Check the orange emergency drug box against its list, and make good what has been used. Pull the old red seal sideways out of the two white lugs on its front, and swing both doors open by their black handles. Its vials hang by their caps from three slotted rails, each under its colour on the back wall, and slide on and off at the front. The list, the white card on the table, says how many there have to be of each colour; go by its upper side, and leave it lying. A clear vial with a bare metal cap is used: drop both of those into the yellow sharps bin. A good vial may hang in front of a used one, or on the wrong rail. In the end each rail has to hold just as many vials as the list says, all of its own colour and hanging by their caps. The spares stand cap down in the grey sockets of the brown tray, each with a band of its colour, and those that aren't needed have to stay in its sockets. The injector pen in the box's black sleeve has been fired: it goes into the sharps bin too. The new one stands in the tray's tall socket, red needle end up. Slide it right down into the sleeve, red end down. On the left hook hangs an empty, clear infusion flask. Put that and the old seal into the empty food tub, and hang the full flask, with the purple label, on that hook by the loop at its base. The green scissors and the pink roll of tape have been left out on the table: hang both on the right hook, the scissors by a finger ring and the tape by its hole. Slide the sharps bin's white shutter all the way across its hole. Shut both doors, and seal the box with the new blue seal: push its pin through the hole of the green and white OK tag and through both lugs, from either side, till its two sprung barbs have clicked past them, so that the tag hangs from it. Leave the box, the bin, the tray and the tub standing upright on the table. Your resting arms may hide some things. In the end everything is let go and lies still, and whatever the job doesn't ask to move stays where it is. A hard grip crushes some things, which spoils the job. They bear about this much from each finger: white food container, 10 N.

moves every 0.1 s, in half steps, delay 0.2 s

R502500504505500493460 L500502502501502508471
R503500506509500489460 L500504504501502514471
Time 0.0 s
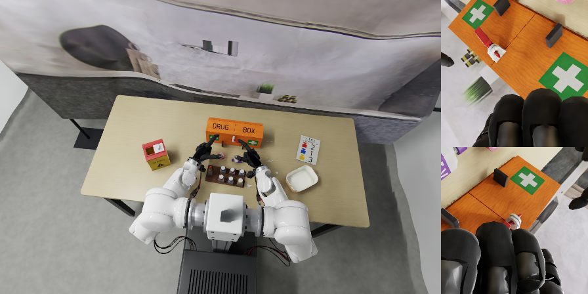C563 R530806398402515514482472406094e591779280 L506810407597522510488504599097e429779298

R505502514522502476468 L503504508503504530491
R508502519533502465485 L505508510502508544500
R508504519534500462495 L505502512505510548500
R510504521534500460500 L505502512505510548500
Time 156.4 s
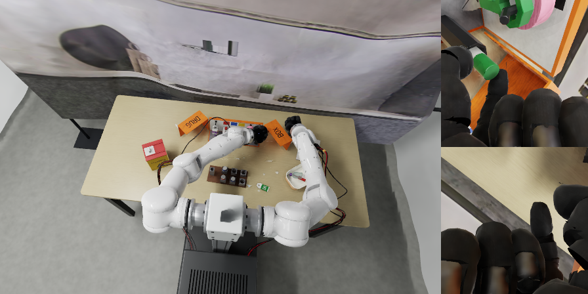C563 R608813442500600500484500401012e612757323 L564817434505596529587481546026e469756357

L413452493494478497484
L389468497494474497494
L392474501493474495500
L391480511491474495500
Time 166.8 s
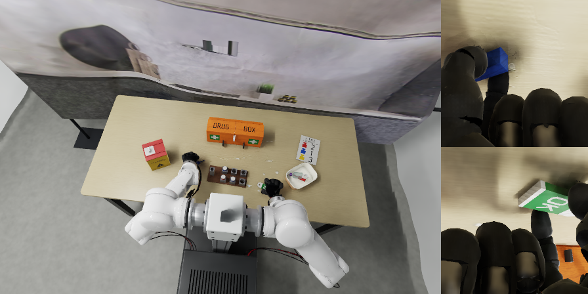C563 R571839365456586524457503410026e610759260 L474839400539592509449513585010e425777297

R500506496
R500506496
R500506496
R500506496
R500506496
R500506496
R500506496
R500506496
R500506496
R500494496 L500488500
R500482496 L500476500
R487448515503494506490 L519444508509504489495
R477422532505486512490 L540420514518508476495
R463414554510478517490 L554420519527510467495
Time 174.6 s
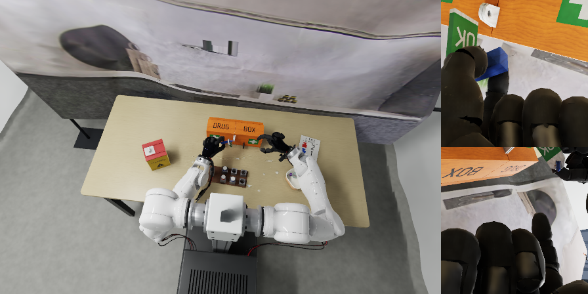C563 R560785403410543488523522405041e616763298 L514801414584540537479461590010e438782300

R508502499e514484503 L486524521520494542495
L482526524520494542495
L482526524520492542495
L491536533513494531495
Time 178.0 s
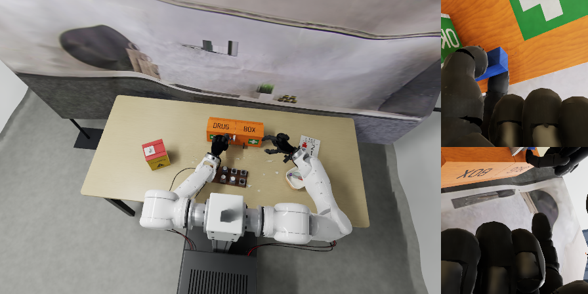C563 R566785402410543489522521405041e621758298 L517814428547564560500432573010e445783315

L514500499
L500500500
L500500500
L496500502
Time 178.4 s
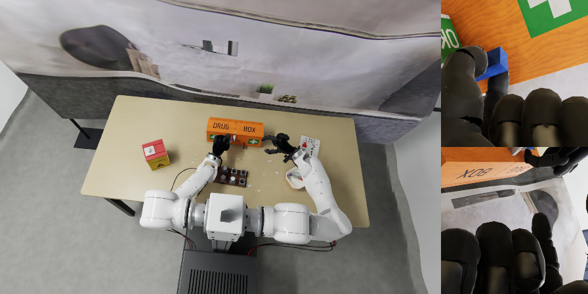C563 R566785402410543489522521405041e621758298 L519814428547564560500432573010e446783315

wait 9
L502500500
L506500499
L510500497
L512500497
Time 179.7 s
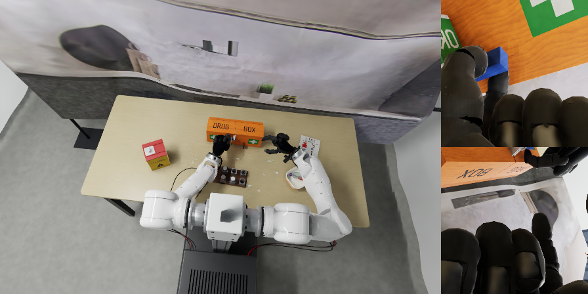C563 R566785402410543489522521405041e621758298 L519814428547565560501432573010e446783316

L500500500
hold
hold
hold
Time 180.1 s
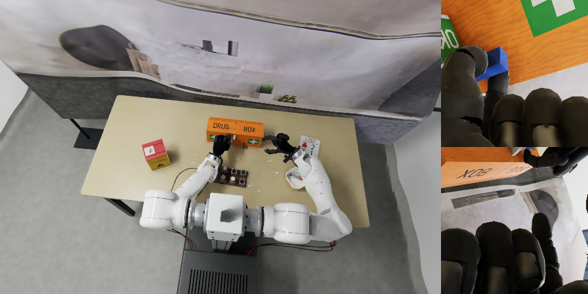C563 R566785402410543489522521405041e621758298 L519815428547565560501432573010e447783316

hold
L504498500
L508498499
L512498497
L514498497
L514498497
L512498497
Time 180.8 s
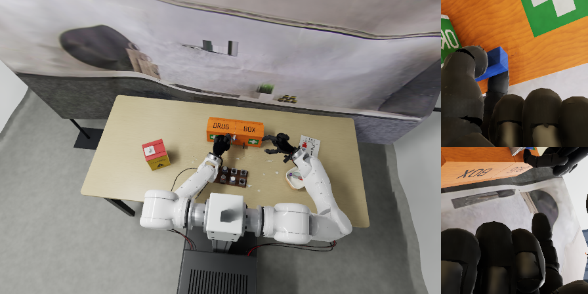C563 R566785402410543489522521405041e621758298 L519815428547565560500432573010e447783316

L506498497
L506500497
L504500500
hold
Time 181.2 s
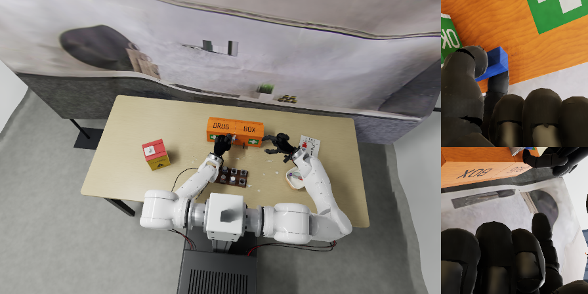C563 R566785402410543489522521405041e621758298 L520814428547565560501432573010e447783316

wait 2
L502500500500498500515
L502500500500498500515
L502500498500500500507
hold
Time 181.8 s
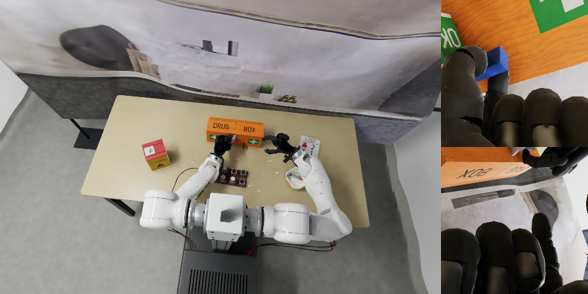C563 R566785402410543489522521405041e621758298 L520814428547565560500432573013e448783316

hold
L502496502
L502496502
L495486490
L488476481
L466454457
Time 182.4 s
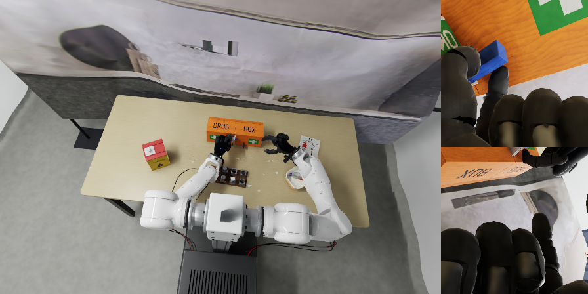C563 R566785402410543489522521405041e621758298 L520815427546565560500432573017e448783316

L446438439
L435428432
L433428432
L449448451
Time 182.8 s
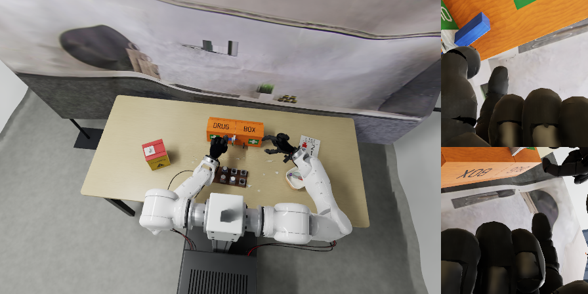C563 R566785402410543489522521405041e621758298 L513804418547565560501432573018e436781307

L467468469
L482486486
L492496497
L494500501
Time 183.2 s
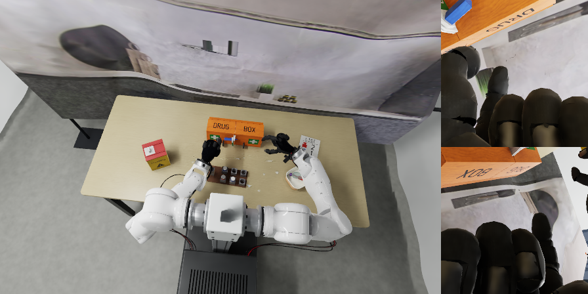C563 R566785402410543489522521405041e621758298 L505795410547564560501431573018e425778299

L494500501
L496500502
L496500502
hold
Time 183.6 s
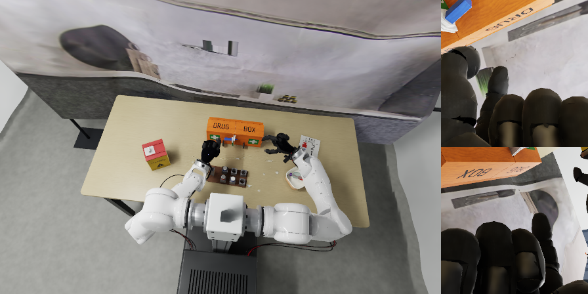C563 R566785402410543489522521405041e621758298 L505795409547565560501431573018e424777298

hold
hold
hold
hold
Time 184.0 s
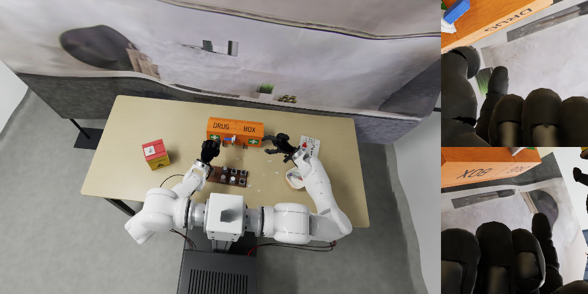C563 R566785402410543489522521405041e621758298 L504795409547564560501432573018e424777298

hold
hold
hold
hold
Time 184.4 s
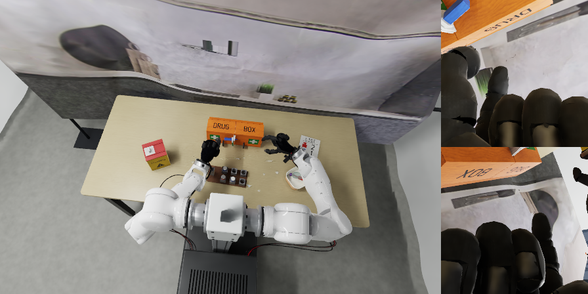C563 R566785402410543489522521405041e621758298 L504795409547565560501432573018e424777298

done
